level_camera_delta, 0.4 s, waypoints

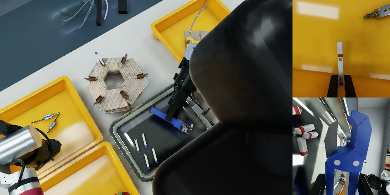R 84 837 219, -46 35 -82, -17 -94 -31, 45. L -344 846 80, -1 100 0, 72 0 70, 6. Camera 891, 0 94 34, 100 0 0

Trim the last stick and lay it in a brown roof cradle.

R500500500500500500498 L599463559501544506494
